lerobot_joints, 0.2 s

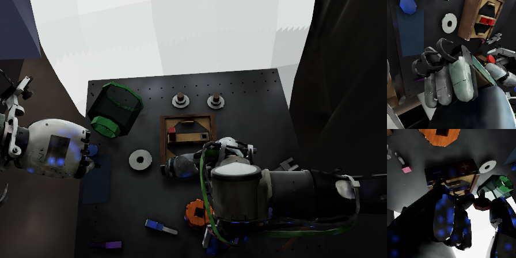R joints -5 -89 49 -41 -91 95, 415 41 123, 68 68 -29, -41 67 62, 25, tips 41 95 66, 43 44 72, 23 74 2, 36 73 -13, 47 71 -29. L joints 14 -55 95 115 -80 15, 465 258 107, 1 15 -99, -6 -99 -15, 51, tips 34 -110 79, 31 -32 82, 25 -73 17, 41 -70 5, 56 -67 -8. Camera 160 47 690, 50 -6 -86, -13 -99 0
{"right_j1.pos": -5.3, "right_j2.pos": -89.1, "right_j3.pos": 49.2, "right_j4.pos": -40.8, "right_j5.pos": -90.7, "right_j6.pos": 95.3, "right_grip.pos": 26, "right_thumb_x.pos": 40.6, "right_thumb_y.pos": 95.1, "right_thumb_z.pos": 65.6, "right_index_x.pos": 42.6, "right_index_y.pos": 44.1, "right_index_z.pos": 71.6, "right_middle_x.pos": 22.7, "right_middle_y.pos": 74.2, "right_middle_z.pos": 1.9, "right_ring_x.pos": 35.9, "right_ring_y.pos": 73.0, "right_ring_z.pos": -12.9, "right_little_x.pos": 47.2, "right_little_y.pos": 70.9, "right_little_z.pos": -29.1, "left_j1.pos": 14.3, "left_j2.pos": -55.3, "left_j3.pos": 94.8, "left_j4.pos": 115.4, "left_j5.pos": -80.4, "left_j6.pos": 14.7, "left_grip.pos": 54, "left_thumb_x.pos": 33.7, "left_thumb_y.pos": -110.0, "left_thumb_z.pos": 78.5, "left_index_x.pos": 31.1, "left_index_y.pos": -32.1, "left_index_z.pos": 81.7, "left_middle_x.pos": 25.5, "left_middle_y.pos": -73.2, "left_middle_z.pos": 16.8, "left_ring_x.pos": 40.7, "left_ring_y.pos": -69.8, "left_ring_z.pos": 4.8, "left_little_x.pos": 56.3, "left_little_y.pos": -66.6, "left_little_z.pos": -7.7}

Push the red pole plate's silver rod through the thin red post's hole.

{"right_j1.pos": -4.0, "right_j2.pos": -89.1, "right_j3.pos": 52.4, "right_j4.pos": -35.6, "right_j5.pos": -91.4, "right_j6.pos": 100.8, "right_grip.pos": 0, "right_thumb_x.pos": 40.5, "right_thumb_y.pos": 95.7, "right_thumb_z.pos": 65.8, "right_index_x.pos": 42.6, "right_index_y.pos": 43.3, "right_index_z.pos": 71.9, "right_middle_x.pos": 22.7, "right_middle_y.pos": 74.2, "right_middle_z.pos": 1.9, "right_ring_x.pos": 35.9, "right_ring_y.pos": 73.0, "right_ring_z.pos": -12.9, "right_little_x.pos": 47.2, "right_little_y.pos": 70.9, "right_little_z.pos": -29.1, "left_j1.pos": 14.3, "left_j2.pos": -55.3, "left_j3.pos": 94.8, "left_j4.pos": 115.4, "left_j5.pos": -80.4, "left_j6.pos": 14.7, "left_grip.pos": 52, "left_thumb_x.pos": 33.7, "left_thumb_y.pos": -110.3, "left_thumb_z.pos": 78.6, "left_index_x.pos": 31.1, "left_index_y.pos": -32.0, "left_index_z.pos": 81.7, "left_middle_x.pos": 25.5, "left_middle_y.pos": -73.2, "left_middle_z.pos": 16.8, "left_ring_x.pos": 40.7, "left_ring_y.pos": -69.8, "left_ring_z.pos": 4.8, "left_little_x.pos": 56.3, "left_little_y.pos": -66.6, "left_little_z.pos": -7.7}
